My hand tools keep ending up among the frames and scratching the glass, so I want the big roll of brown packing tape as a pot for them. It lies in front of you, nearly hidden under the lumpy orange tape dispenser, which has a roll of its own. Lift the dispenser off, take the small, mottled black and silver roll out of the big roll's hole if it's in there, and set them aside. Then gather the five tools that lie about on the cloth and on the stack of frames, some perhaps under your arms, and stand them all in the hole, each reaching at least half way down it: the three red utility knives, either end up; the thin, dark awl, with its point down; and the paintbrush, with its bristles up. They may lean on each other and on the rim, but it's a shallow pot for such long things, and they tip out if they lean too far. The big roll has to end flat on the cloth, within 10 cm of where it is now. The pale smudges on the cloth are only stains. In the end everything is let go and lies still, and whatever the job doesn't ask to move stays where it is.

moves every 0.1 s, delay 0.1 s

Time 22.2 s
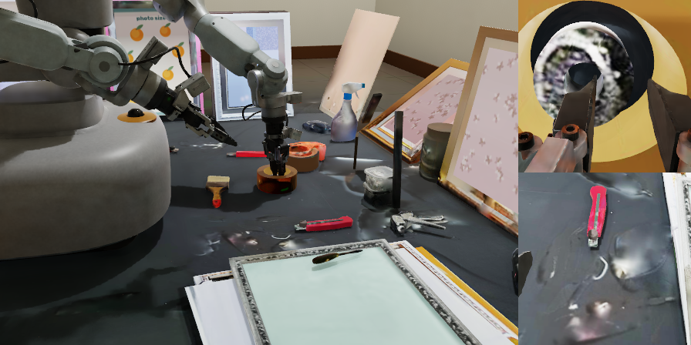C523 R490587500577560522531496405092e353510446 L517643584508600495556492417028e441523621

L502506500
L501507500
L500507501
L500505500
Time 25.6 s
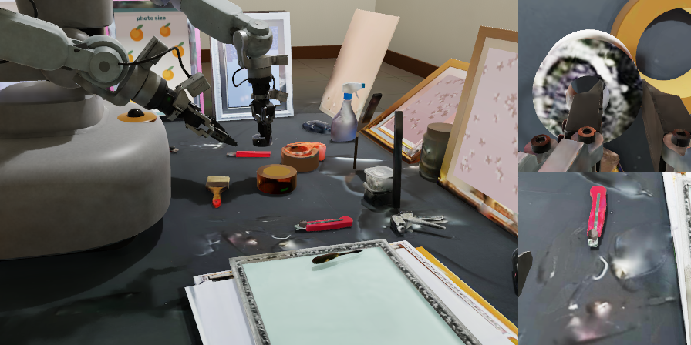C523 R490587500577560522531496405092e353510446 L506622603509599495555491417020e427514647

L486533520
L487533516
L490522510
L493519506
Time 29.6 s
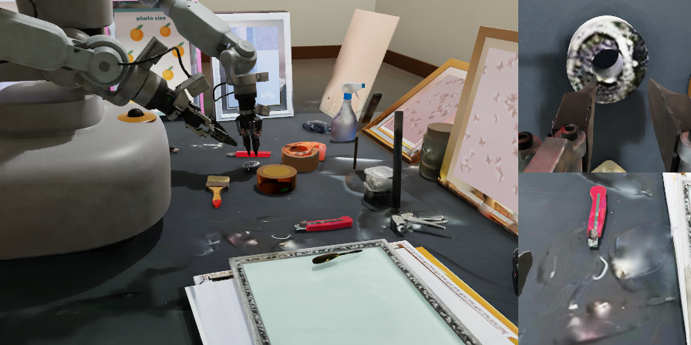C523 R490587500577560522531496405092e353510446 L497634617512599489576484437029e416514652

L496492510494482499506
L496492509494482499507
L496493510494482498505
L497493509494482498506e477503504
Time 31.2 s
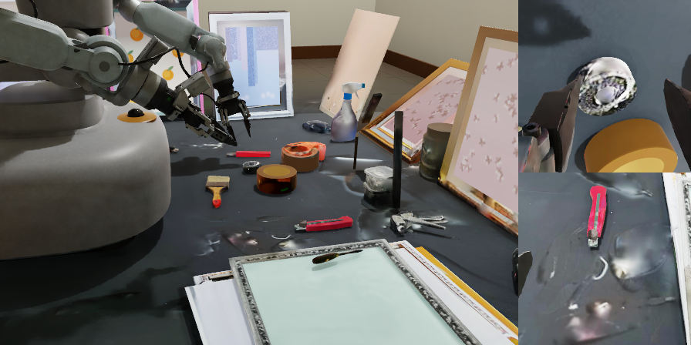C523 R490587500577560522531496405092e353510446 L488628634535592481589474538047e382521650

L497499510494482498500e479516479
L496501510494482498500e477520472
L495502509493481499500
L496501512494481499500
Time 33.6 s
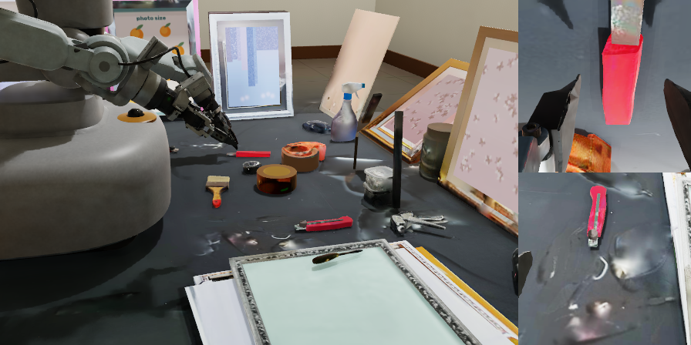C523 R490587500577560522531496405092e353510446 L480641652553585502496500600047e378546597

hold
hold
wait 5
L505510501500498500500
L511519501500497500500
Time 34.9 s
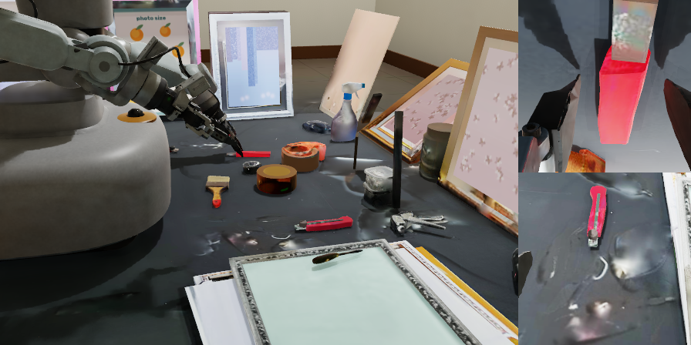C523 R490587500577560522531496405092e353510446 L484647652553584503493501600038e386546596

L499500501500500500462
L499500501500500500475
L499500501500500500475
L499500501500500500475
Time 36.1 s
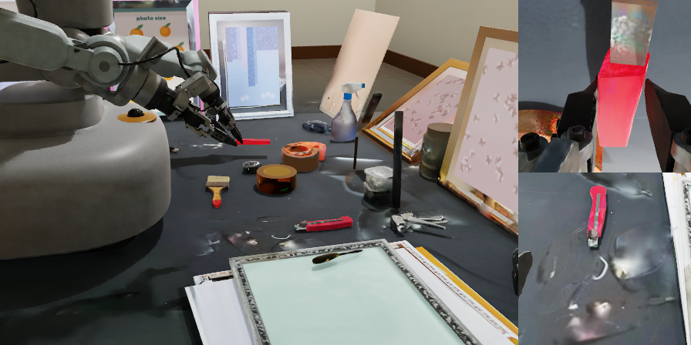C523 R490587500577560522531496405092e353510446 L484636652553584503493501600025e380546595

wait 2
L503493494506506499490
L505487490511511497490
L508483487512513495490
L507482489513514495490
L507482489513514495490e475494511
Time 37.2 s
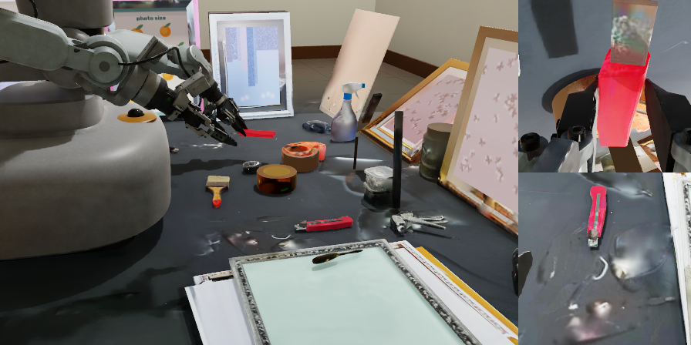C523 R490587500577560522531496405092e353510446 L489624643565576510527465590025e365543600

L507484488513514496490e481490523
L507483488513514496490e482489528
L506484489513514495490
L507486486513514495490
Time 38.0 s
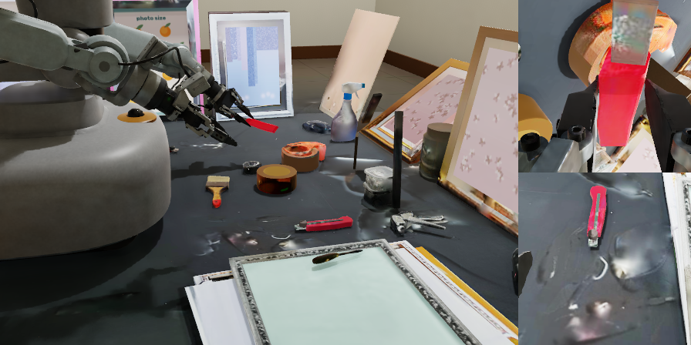C523 R490587500577560522531496405092e353510446 L494613634577563508550432554025e356536613

L506489486512514496490
L507488489513513496490
L507488487512514495490
L506489487512514495490
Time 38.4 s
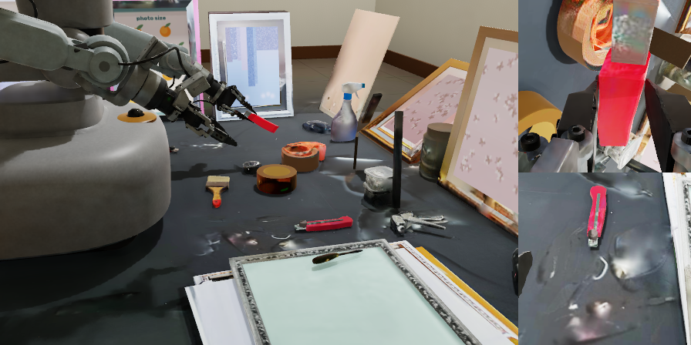C523 R490587500577560522531496405092e353510446 L497608629582558503554422530025e355534619

L505491489513513496490
L506492486512514496490
L508491487512514496490
L508492489513513495490
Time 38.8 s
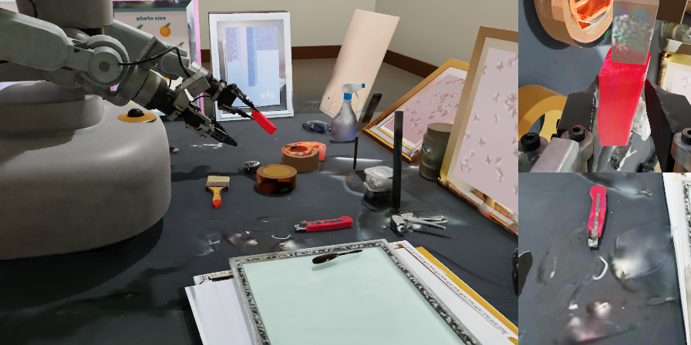C523 R490587500577560522531496405092e353510446 L499605624584554498554416508025e355531624

L507493488513514495490
L506495488512514496490
L507494490512513496490e506497510
L506495489513513496490e507498509
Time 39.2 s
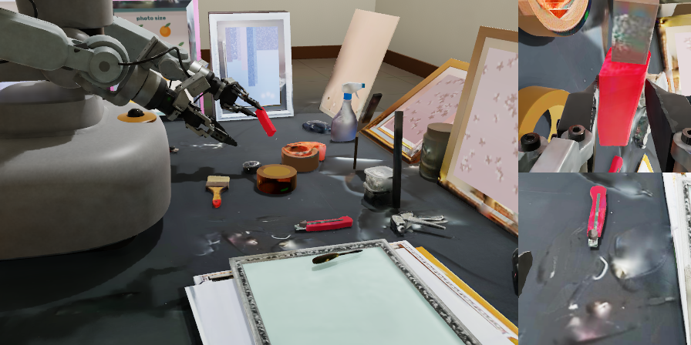C523 R490587500577560522531496405092e353510446 L502602619587549490546414479025e357529631

L506496489513513496490
L507497489512514496490
L507498489512514496490
L507499490513513496490
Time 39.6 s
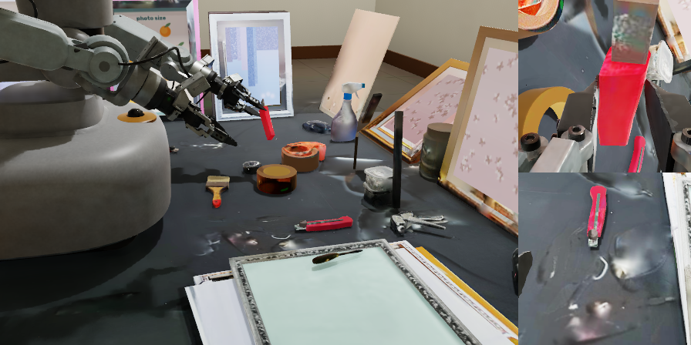C523 R490587500577560522531496405092e353510446 L504601614587547482536417458025e360528635

L506499489513513496490
L506499489512513496490
L507500490512514496490
L507500489512514496490
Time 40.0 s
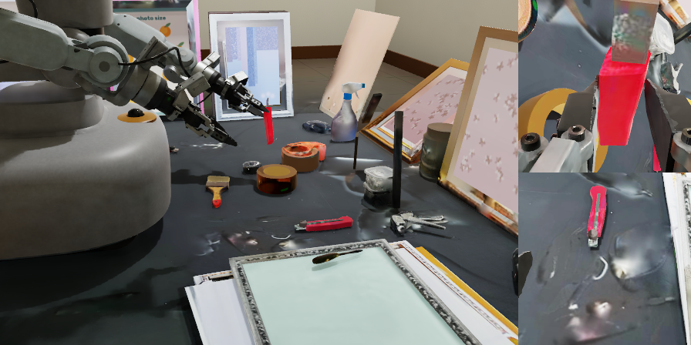C523 R490587500577560522531496405092e353510446 L507600608585546473519426435025e366526640

L506501490513513496490
L506502489513513496490
L506502490512514495490
L507502491512514495490
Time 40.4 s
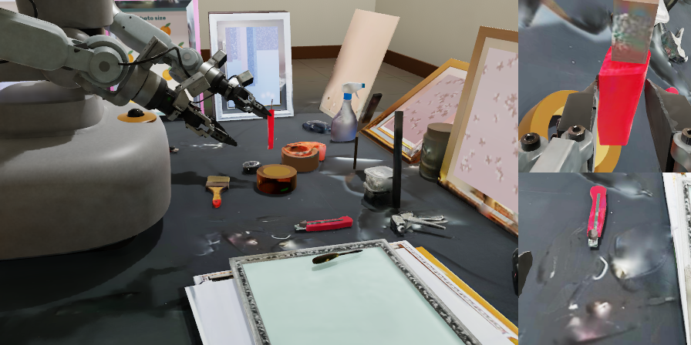C523 R490587500577560522531496405092e353510446 L509601603581546465500439421025e372525643

L507503492513513496490
L507503490513513496490
L507503489513513496490
L506504490512513496490
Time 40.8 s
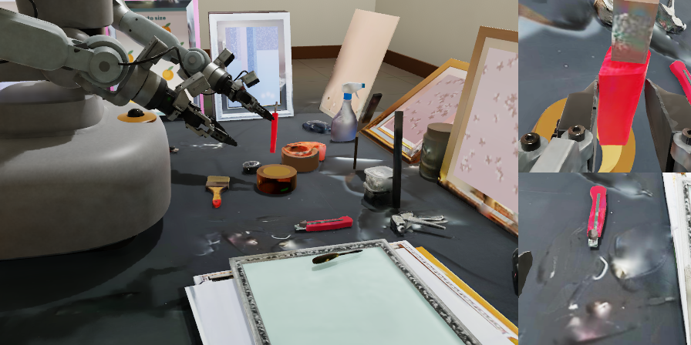C523 R490587500577560522531496405092e353510446 L512602598577549459481456412025e378524646

L506504490512513496490
L506505492513513496490
L507504490513513496490
L507504491513513496490
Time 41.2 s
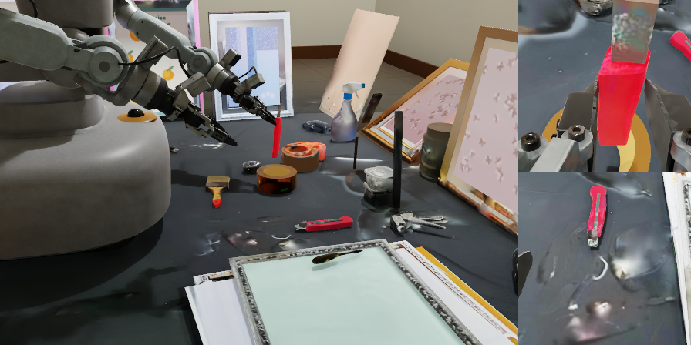C523 R490587500577560522531496405092e353510446 L513604594572552454464472411025e384524648

L507505490512514496490
L506507492508510498490e513503497
L506507495504504499490e508506494
L505506497503502499490
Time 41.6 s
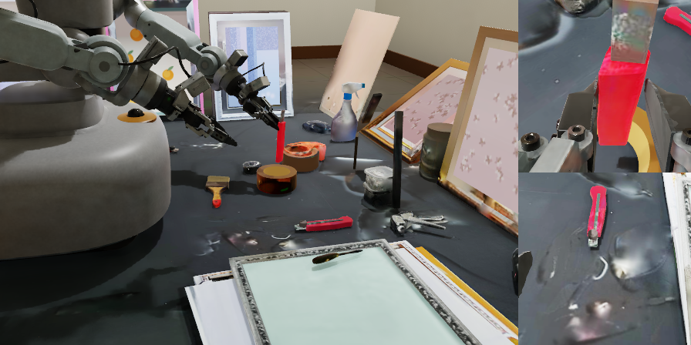C523 R490587500577560522531496405092e353510446 L516606589566556450448486415025e391524648

L506505499503502499490
L506504498502502499490
L505505497502502499490
L504505497502502499490
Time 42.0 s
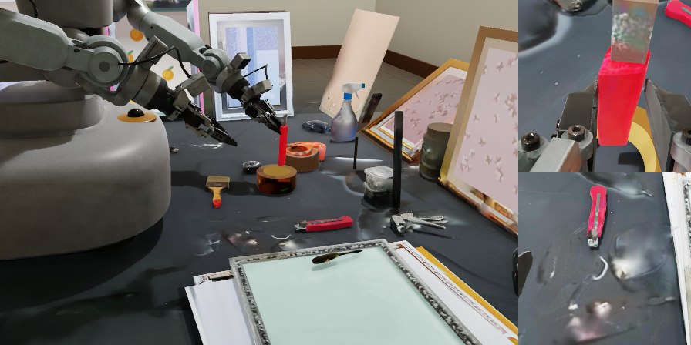C523 R490587500577560522531496405092e353510446 L517608588566557451446490417025e393525646

L503503499
L502501501
hold
hold
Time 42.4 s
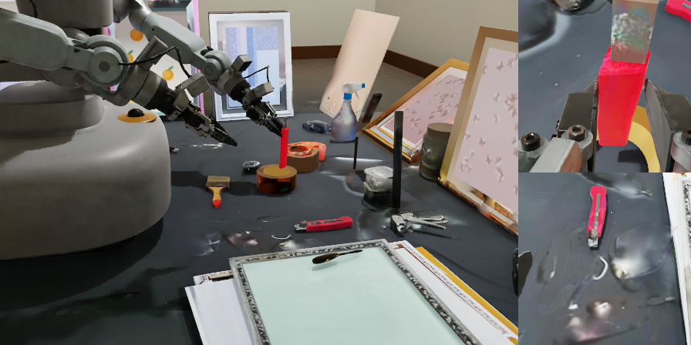C523 R490587500577560522531496405092e353510446 L518609588565557451445491417025e394526645

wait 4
L501510498
L503521496
L500518497
L501516500
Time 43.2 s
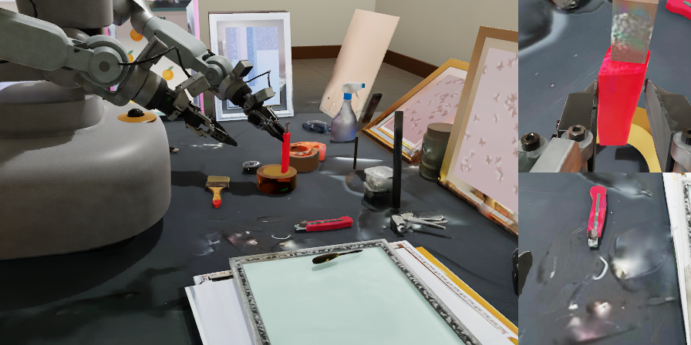C523 R490587500577560522531496405092e353510446 L519613586566557450444491417025e396528643

L504515500
L502515498
L501513500
L502511500
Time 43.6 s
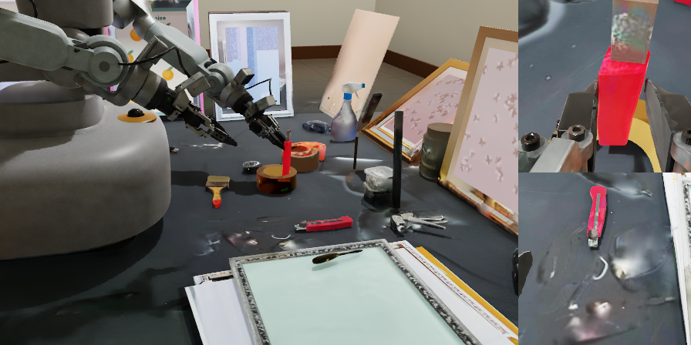C523 R490587500577560522531496405092e353510446 L520619585566557450445491417025e399530640

L502509500
L502508500
L501505501
L500505500
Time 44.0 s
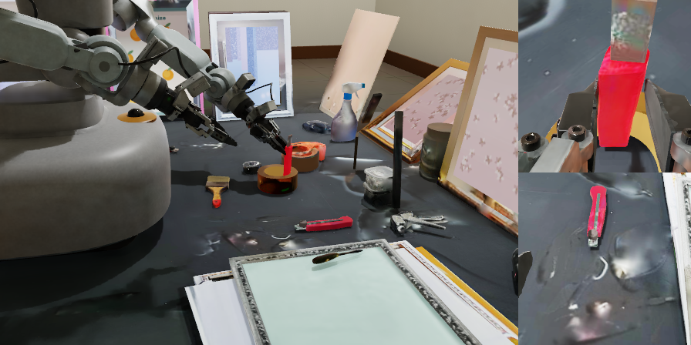C523 R490587500577560522531496405092e353510446 L521622585566557450445491417025e400531638

L500506500
L500508500
L500505500
L500502501
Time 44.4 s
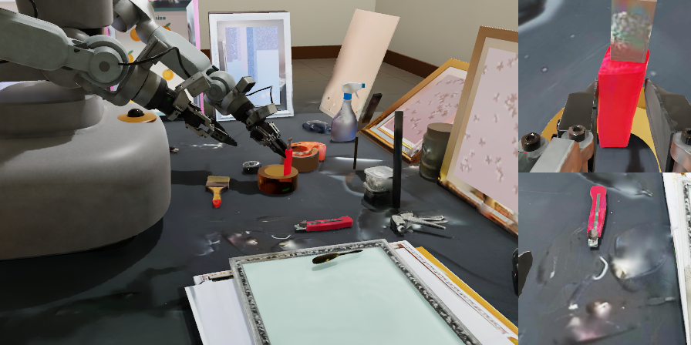C523 R490587500577560522531496405092e353510446 L521624585566557450445491417025e401532637

hold
hold
hold
R510508492499499504484 L500500500500500501514
R519516483497498507484 L500500500500500501514
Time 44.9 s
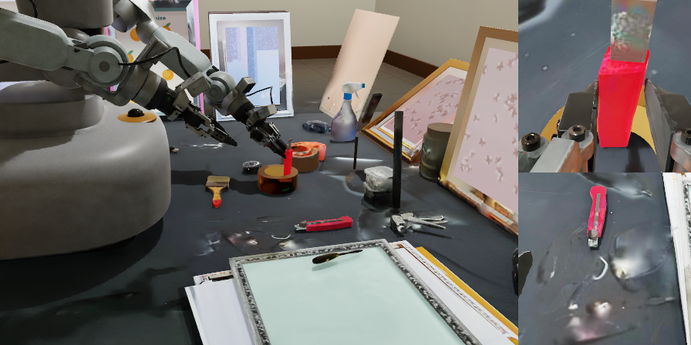C523 R490589499574563523531498405089e355512445 L521625585565557450445491417025e401532637

R528516477495497507487 L501500500500500500512
R518511485497498505500 L500501500500500500505
R518510485498499504477
R519518483497498507478
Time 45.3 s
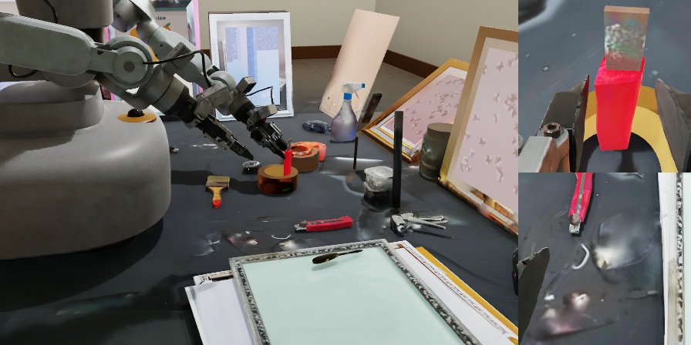C523 R498594493568570523535497406071e366518441 L521625585565557450445491417037e401532637

R526517477496498507483e540511477
R526517478496498508481e544508474 L492494506
R525519477495497508485 L484487512
R525519479496497508489 L480483516
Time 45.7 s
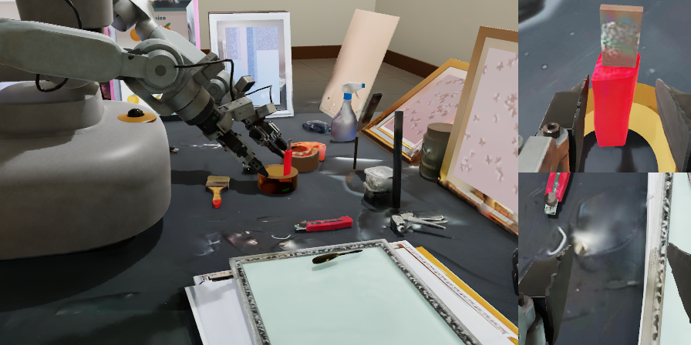C523 R506600485560577521538496408047e378521434 L519623586565557450445491417037e400531639

R517514485498498506500 L488487509
R518513485497499505500e535496481 L486492510502500503500
R519518482497498508500e550485468 L479496515504500506500
R525519475495497508500 L476495520505500506500
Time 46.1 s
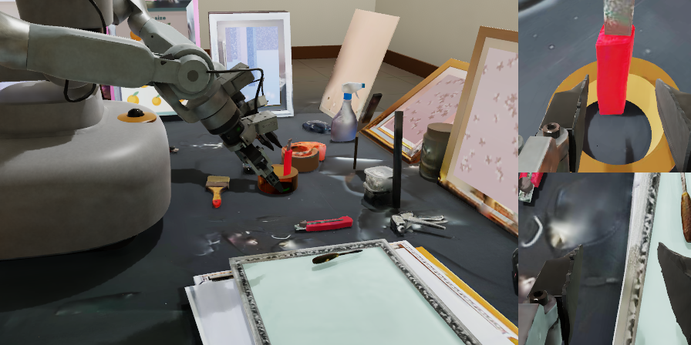C523 R514607480551584520541497409041e393521428 L512620592563561452445491417037e393527645

R518514480496498505500 L484495511503500503500
R516515483496498506500e543482481 L484498512503500504505
R518519483497498509500e555476480 L478502517505499508505
R528518472494497508500 L474504522507499509500
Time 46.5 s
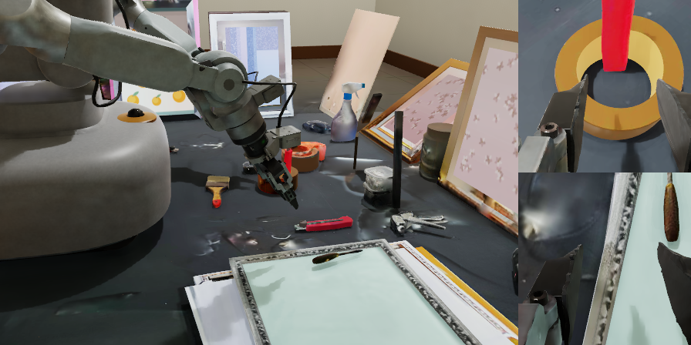C523 R522614472540590518545497411041e414515419 L502620599556571457446491416040e388521651

R518514480496498505500 L484500511504500505500
R513518486497499504500 L482501512504500506505
R512525490498499505500e530499506 L475503518506500509505
R516527488498499505500e534499508 L472504522507500510500
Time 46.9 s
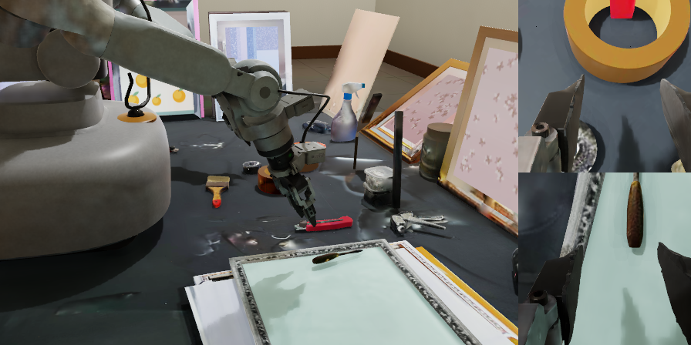C523 R528620467534593515547497412041e427511417 L495621605549578462447492415044e386517655

R513526491498499503500 L472503519506500509505
R508528496 L471504520506500510505
R504528502 L471505521507500510500
R502516500e511500504 L473503520507501509505
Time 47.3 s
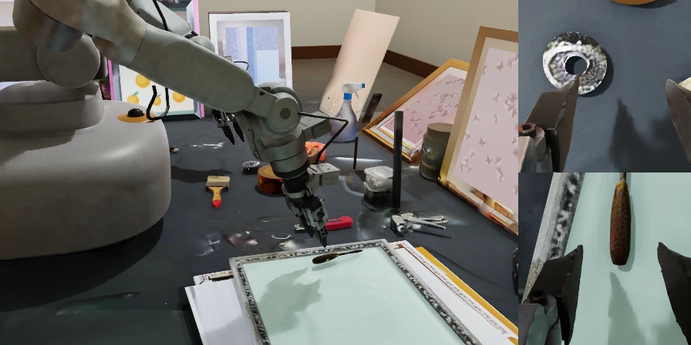C523 R533630465531594514548497413041e436513421 L483623613537588470449492415049e383511659

R501505498e510493498 L473503520507501510500
R502500496 L473504521507500510500
R500501498 L474503520506500509500
L472504521507500509500
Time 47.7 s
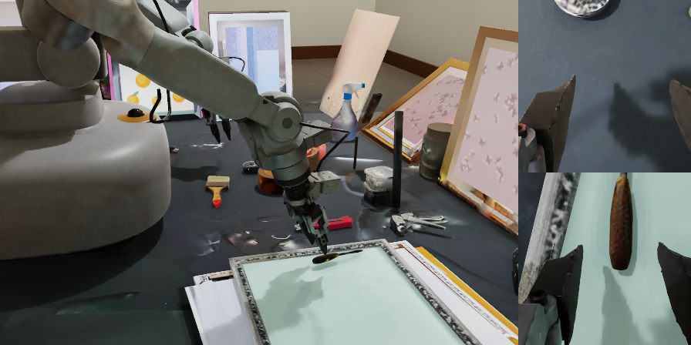C523 R533633465531594514548497412041e439512422 L471625623522595480450493414053e384506663

Re507492496 L473503521507500509500e508484510
Re509490496 L474503521507500510500e524472517
R501499497 L473504524508501510500
L473504525508501510500
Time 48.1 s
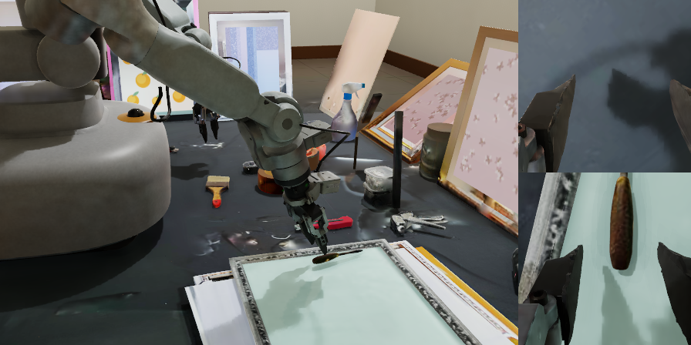C523 R533633465531594514548497413041e441511421 L461627630508599489451494413053e390498667

L470505524507501510500
L472504527508501510500
Re509490496 L471505527508500510500e535476504
Re510489496 L473505526508501510500
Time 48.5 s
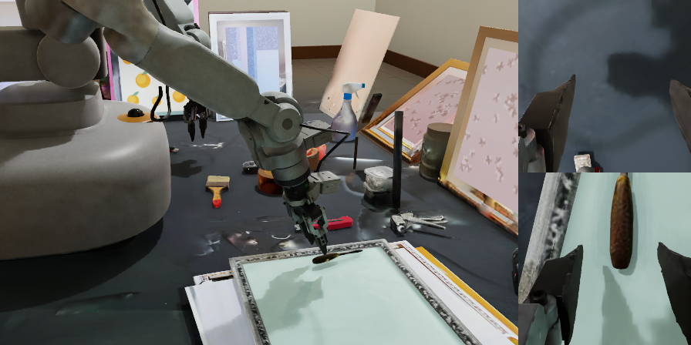C523 R533633466531594514548498412041e441510421 L449629639493600499452495412053e403488671

L472505525508501510500
L472504525508500510500
R499501501 L473504525508500510500
L473504526508501510500
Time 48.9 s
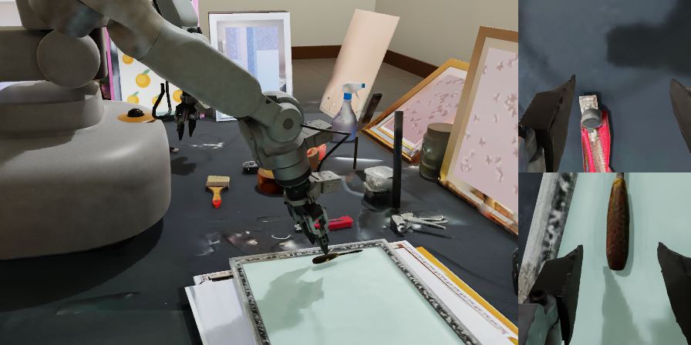C523 R533633465531594514548497412041e443508420 L439631646480598507452497412053e415483670

Re509490497 L473504526507501510500
Re510489497 L472505526507500510500
R500500498 L475505524507500509500
L479504521507501507500e525502487
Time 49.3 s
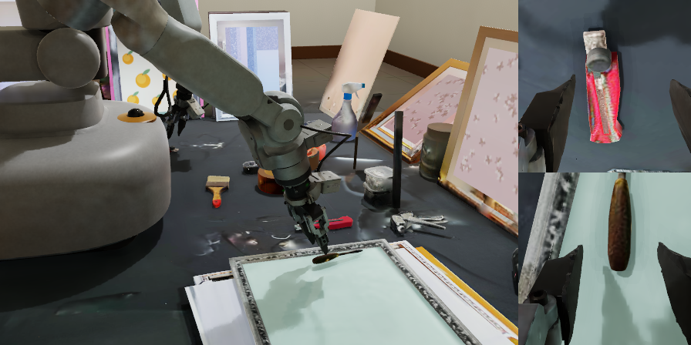C523 R533633465531594514548497412041e445506420 L426634655465592517453498412053e427481665

L484502517505501506500
L490506512503500503500
Re508492498 L493509508
Re508491498 L493510505501500501500e518505487
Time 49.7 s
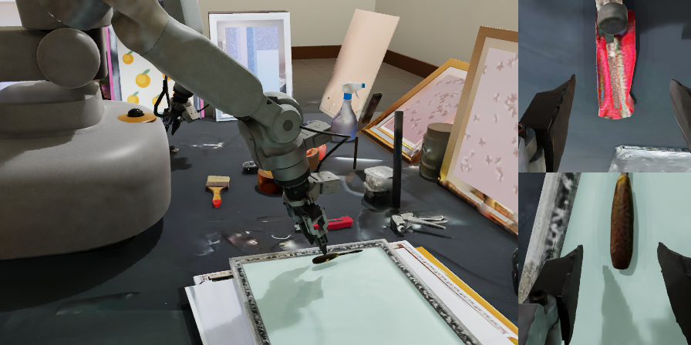C523 R533633466531594514548498412041e446505420 L422635660460589521452500412053e433483662

L495508503e523503484
L498505506
L496505507
L496506504501500501500e513505488
